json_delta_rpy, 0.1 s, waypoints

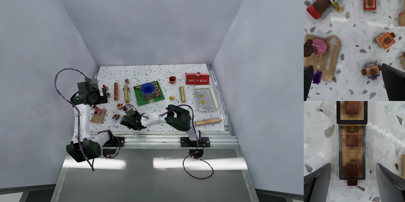R 149 142 37, 62 35 -71, 51 -86 2, 57. L 239 356 200, 64 10 -76, 14 -99 -1, 86. Camera -208 -47 932, 51 5 -86, 1 -100 -5

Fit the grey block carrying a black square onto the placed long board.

{"right": {"position": {"x": -0.7, "y": 2.1, "z": 1.1}, "rotation": {"roll": 1.2, "pitch": 0.3, "yaw": 0.0}, "grip": 0.67}, "left": {"position": {"x": 0.0, "y": -0.2, "z": -0.3}, "rotation": {"roll": 0.0, "pitch": 0.5, "yaw": -0.1}}}
